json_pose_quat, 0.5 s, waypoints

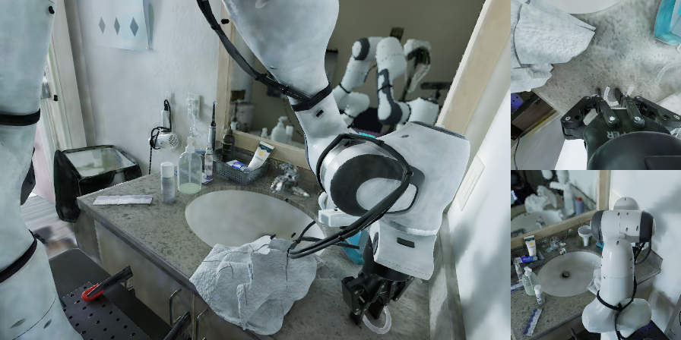R 362 -411 12, 0 0 -100, 77 -63 0, 37. Camera -35 -369 403, 80 45 -39, 53 -84 11
{"arm": {"position": [0.362, -0.411, 0.012], "rotation": [0.001, 0.904, 0.429, 0.001], "gripper": 0.037}}

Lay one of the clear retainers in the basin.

{"arm": {"position": [0.358, -0.410, 0.013], "rotation": [0.002, 0.903, 0.429, 0.000], "gripper": 0.000}}
